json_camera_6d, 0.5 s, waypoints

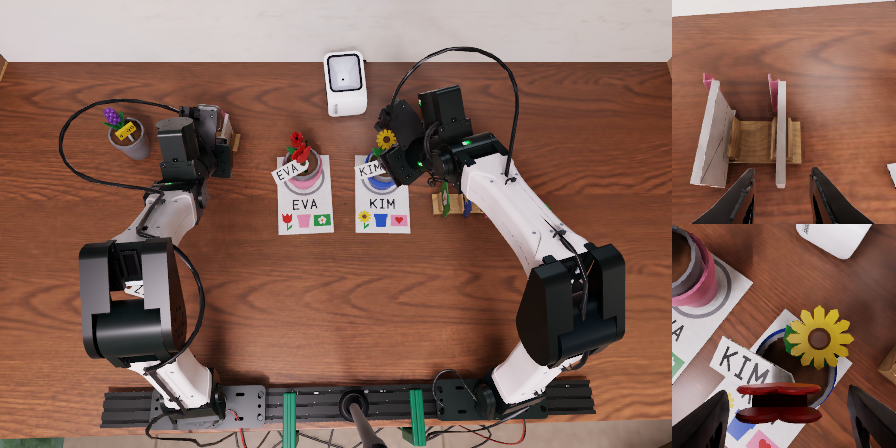R 109 -131 868, -39 -13 91, 76 -61 23, 61. L -239 -162 923, 7 -51 86, 99 12 -1, 29. Camera 926, 3 -33 -94
{"right": {"position": [0.109, -0.131, 0.868], "rotation": [-0.527, -0.780, -0.336, 0.757, -0.611, 0.230], "gripper": 0.061}, "left": {"position": [-0.239, -0.162, 0.923], "rotation": [0.093, -0.855, -0.511, 0.993, 0.116, -0.014], "gripper": 0.029}}

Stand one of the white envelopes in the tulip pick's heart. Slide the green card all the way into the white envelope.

{"right": {"position": [0.131, -0.128, 0.790], "rotation": [-0.521, -0.772, -0.365, 0.753, -0.616, 0.229], "gripper": 0.062}, "left": {"position": [-0.238, -0.163, 0.923], "rotation": [0.093, -0.853, -0.514, 0.993, 0.117, -0.013], "gripper": 0.028}}
